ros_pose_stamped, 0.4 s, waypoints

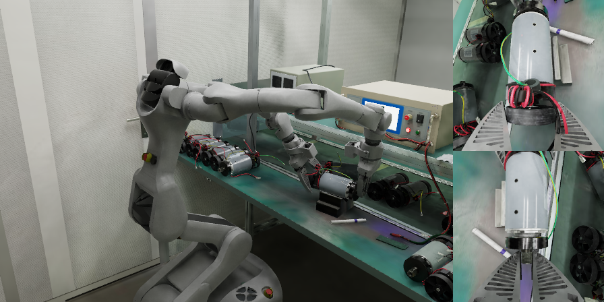R 424 -471 113, 18 15 -97, 97 11 20, 21. L 409 -254 90, 45 -30 -84, -89 -10 -45, 101. Base. Camera -916 -1226 815, 60 72 -34, 77 -64 0
right_pose: {position: {x: 0.4245, y: -0.4708, z: 0.1129}, orientation: {x: 0.657, y: 0.745, z: 0.117, w: 0.016}}
right_gripper: {position: 0.0206}
left_pose: {position: {x: 0.4094, y: -0.2544, z: 0.0900}, orientation: {x: -0.687, y: 0.669, z: -0.279, w: 0.052}}
left_gripper: {position: 0.1011}
base: {forward: 0.0000, left: 0.0000, turn_left: 0.000}

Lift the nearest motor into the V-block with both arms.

right_pose: {position: {x: 0.4244, y: -0.4708, z: 0.1129}, orientation: {x: 0.657, y: 0.745, z: 0.116, w: 0.016}}
right_gripper: {position: 0.0097}
left_pose: {position: {x: 0.4090, y: -0.2579, z: 0.0940}, orientation: {x: -0.685, y: 0.669, z: -0.284, w: 0.050}}
left_gripper: {position: 0.0676}
